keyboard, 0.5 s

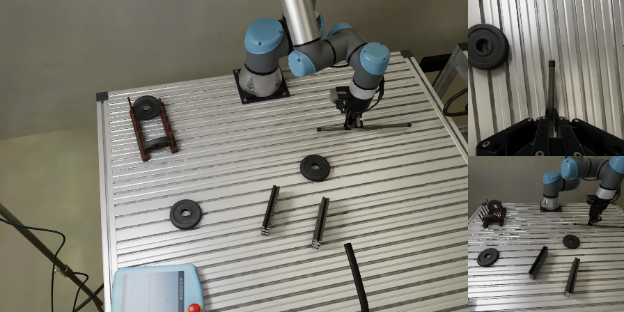R 366 1092 827, -1 100 1, -6 -1 100, 11. Camera 1126, 0 84 55, 100 0 0

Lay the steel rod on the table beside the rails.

> r4 x10
